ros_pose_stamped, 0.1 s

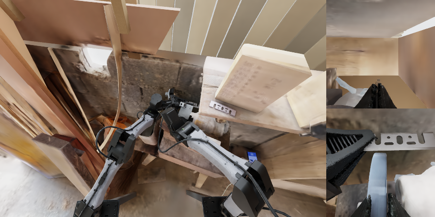R 434 -136 161, 75 -35 -56, -41 -91 3, 15. L 527 -155 141, 16 -99 5, 1 5 100, 4. Camera 110 -3 785, 50 -2 -87, -2 -100 1
right_pose: {position: {x: 0.4341, y: -0.1361, z: 0.1613}, orientation: {x: 0.865, y: -0.177, z: 0.456, w: 0.111}}
right_gripper: {position: 0.0151}
left_pose: {position: {x: 0.5275, y: -0.1553, z: 0.1407}, orientation: {x: 0.686, y: 0.062, z: 0.052, w: 0.723}}
left_gripper: {position: 0.0042}

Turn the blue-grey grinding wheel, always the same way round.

right_pose: {position: {x: 0.3922, y: -0.1276, z: 0.1707}, orientation: {x: 0.872, y: -0.183, z: 0.440, w: 0.117}}
right_gripper: {position: 0.0140}
left_pose: {position: {x: 0.5284, y: -0.1551, z: 0.1379}, orientation: {x: 0.687, y: 0.064, z: 0.051, w: 0.722}}
left_gripper: {position: 0.0000}
